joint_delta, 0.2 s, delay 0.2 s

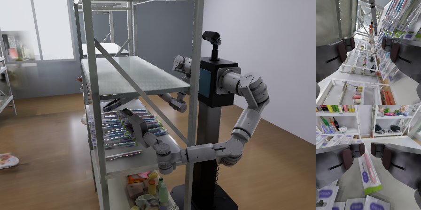R joints 110 -87 67 111 -22 -76 -150, 691 -477 42, 87 -16 -47, -19 -98 -1, 30. L joints 35 66 -35 -48 35 -65 -7, 631 61 173, 16 -99 -4, -22 0 -98, 99. Camera 892 1350 733, -32 -88 -34, -94 34 0

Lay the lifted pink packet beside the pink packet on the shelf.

R553669523470789601423514 L500500500500500500500501
